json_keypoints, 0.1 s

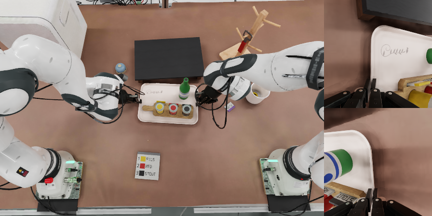R 303 -150 30, -14 41 -90, -7 -91 -40, 6. L 325 159 22, 13 -60 -79, -5 -80 60, 6. Camera -96 26 1037, 35 1 -94, -1 -100 -2
{"right": {"points": [320.1, -199.0, 138.3, 303.7, -137.8, 35.6, 301.9, -161.7, 24.9]}, "left": {"points": [309.6, 230.8, 117.1, 324.0, 148.3, 30.2, 325.3, 169.0, 14.7]}}

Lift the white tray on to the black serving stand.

{"right": {"points": [315.9, -198.0, 184.2, 299.8, -137.8, 81.1, 298.3, -155.9, 72.7]}, "left": {"points": [304.9, 227.2, 168.9, 319.4, 145.3, 81.8, 320.6, 161.0, 69.5]}}
